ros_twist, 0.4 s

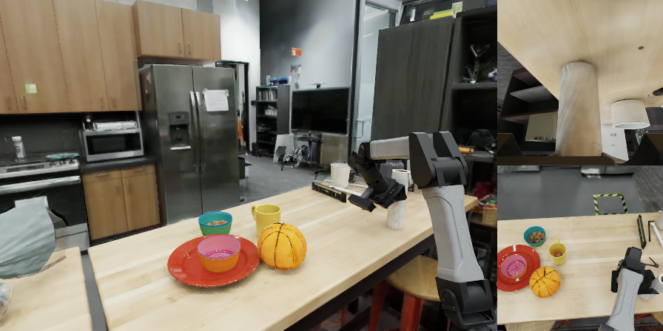R 315 -322 119, -16 -63 -76, 97 -24 -1, 44. Camera -127 638 458, 79 -57 -23, -59 -81 -2

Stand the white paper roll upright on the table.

twist: {linear: {x: 0.000, y: 0.000, z: 0.001}, angular: {x: -0.01, y: 0.00, z: 0.01}}
gripper: {position: 0.000}
